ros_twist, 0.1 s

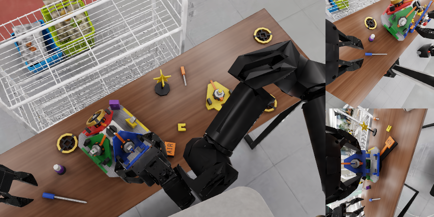R 403 13 160, 70 15 -70, -26 96 -5, 90. L 448 312 99, -30 -36 -88, -76 65 0, 36. Camera 152 51 1089, 31 -18 -93, -51 -86 0

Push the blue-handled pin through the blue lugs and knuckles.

right_twist: {linear: {x: 0.012, y: 0.006, z: -0.029}, angular: {x: 0.00, y: 0.00, z: 0.00}}
right_gripper: {position: 0.074}
left_twist: {linear: {x: 0.011, y: -0.020, z: 0.008}, angular: {x: -0.07, y: -0.02, z: 0.03}}
left_gripper: {position: 0.036}
